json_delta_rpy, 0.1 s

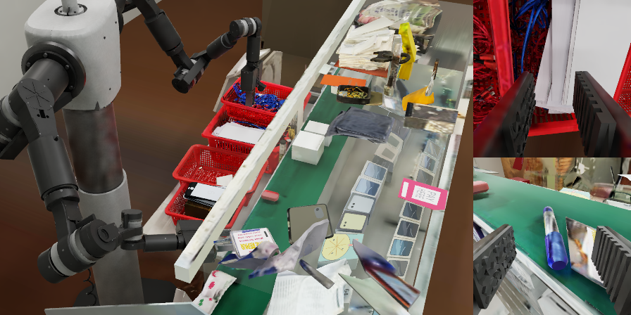R 504 -319 162, 88 41 -22, 42 -91 -1, 52. L 481 331 229, -3 -17 -99, -17 -97 17, 24. Camera 697 -1509 1366, -11 79 -60, 99 14 0

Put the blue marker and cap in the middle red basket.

{"right": {"position": {"x": 9.2, "y": 3.6, "z": -1.8}, "grip": 0.63}, "left": {"grip": 0.29}}
